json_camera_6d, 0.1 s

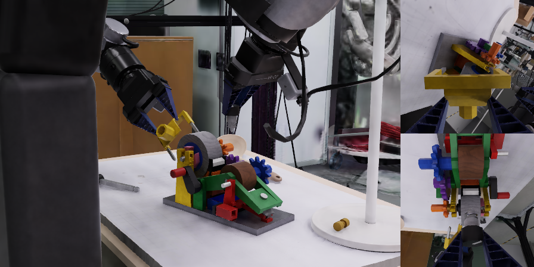R 58 -44 1075, -34 78 53, -70 17 -69, 26. L -71 -16 1253, 59 68 -44, 66 -71 -23, 50. Camera 385, 0 -98 -21
{"right": {"position": [0.058, -0.044, 1.075], "rotation": [0.628, 0.602, -0.493, -0.702, 0.165, -0.693], "gripper": 0.026}, "left": {"position": [-0.071, -0.016, 1.253], "rotation": [0.467, 0.157, 0.870, 0.663, -0.713, -0.227], "gripper": 0.050}}

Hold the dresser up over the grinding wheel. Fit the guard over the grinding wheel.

{"right": {"position": [0.058, -0.044, 1.078], "rotation": [0.617, 0.604, -0.504, -0.710, 0.152, -0.688], "gripper": 0.000}, "left": {"position": [-0.077, -0.019, 1.245], "rotation": [0.373, 0.288, 0.882, 0.705, -0.706, -0.068], "gripper": 0.008}}
